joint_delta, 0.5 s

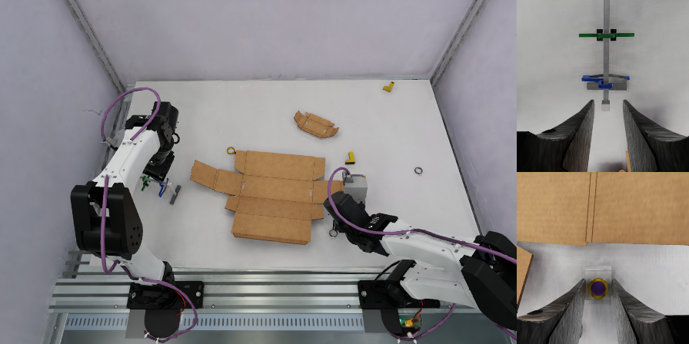R joints 46 65 21 -11 32 37, 216 -188 19, 71 -3 -70, -4 -100 1, 25. L joints -5 94 75 -66 -31 -78, 307 338 117, 12 49 -86, 97 -25 -1, 28. Camera -167 21 946, 50 4 -87, 0 -100 -4

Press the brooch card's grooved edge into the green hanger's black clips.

R500453549395499500475 L500500500500500500501
